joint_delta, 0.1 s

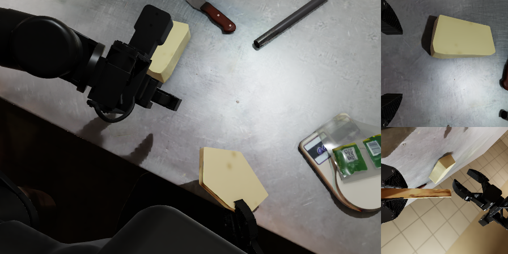R joints 56 -42 23 -125 54 -14 -34, 169 -57 109, 80 60 0, 38 -51 78, 13. L joints 60 109 44 -143 144 14 65, 313 210 128, 27 -1 -96, -3 -100 0, 90. Camera 148 38 778, 19 9 -98, 44 -90 0

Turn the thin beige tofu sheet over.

R502531505541675575456494 L500500500500500500500499
